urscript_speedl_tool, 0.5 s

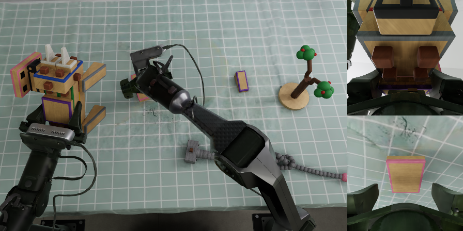R -87 774 426, -17 87 47, -94 0 -33, 90. L -252 607 277, 18 3 98, -98 -5 18, 63. Camera 856, 0 93 38, 100 0 0

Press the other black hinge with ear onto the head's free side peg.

speedl(in_tool([0.016, 0.003, 0.056, 0.00, 0.01, -0.01]), a=5) # right
rq_move(27) # right
speedl(in_tool([0.000, -0.001, 0.001, 0.00, -0.01, 0.01]), a=5) # left
rq_move(198) # left
